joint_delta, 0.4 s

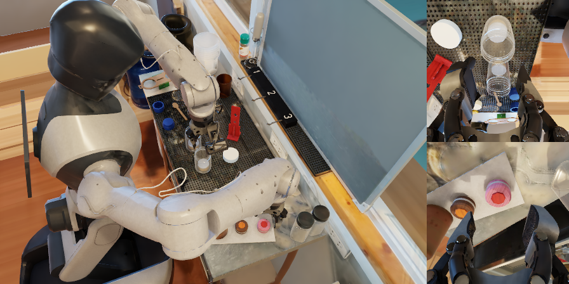R joints 55 -43 -62 -89 21 -23 67, 439 -361 78, 1 1 -100, 73 -69 0, 66. L joints -54 -92 29 -89 -41 -20 -66, 327 -58 160, 1 0 -100, -100 0 -1, 50. Camera 106 -749 1082, 22 58 -78, 93 -36 0

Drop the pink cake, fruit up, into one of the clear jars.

R489500499499490504489501 L500500500500500500500499
